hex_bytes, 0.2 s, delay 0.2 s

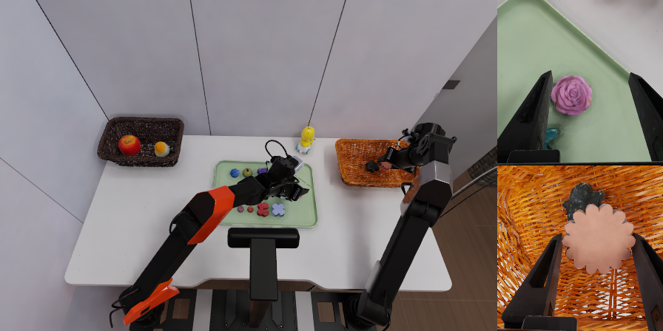R 511 814 568, -16 89 43, 90 31 -31, 52. L 191 822 482, 69 60 39, 61 -20 -77, 61. Camera 900, 1 83 56, 100 -2 0

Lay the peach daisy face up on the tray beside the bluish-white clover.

72F62D76E95D780919E4991F8507A970C94D71F419
